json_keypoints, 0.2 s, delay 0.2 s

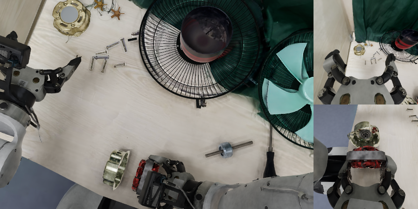R 202 18 44, 0 84 -54, 100 0 0, 89. L 388 280 205, 95 -1 -31, -1 -100 0, 120. Camera 236 4 926, 15 5 -99, 32 -95 0
{"right": {"points": [202.0, -83.3, 108.6, 147.1, 17.4, 43.7, 255.9, 17.6, 43.4]}, "left": {"points": [274.3, 281.7, 242.5, 387.3, 210.1, 205.2, 389.2, 350.3, 204.9]}}

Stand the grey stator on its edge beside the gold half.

{"right": {"points": [199.4, -83.3, 104.9, 164.7, 18.1, 41.1, 232.6, 18.4, 40.8]}, "left": {"points": [274.2, 281.6, 242.5, 387.1, 209.8, 205.1, 389.2, 350.0, 204.9]}}
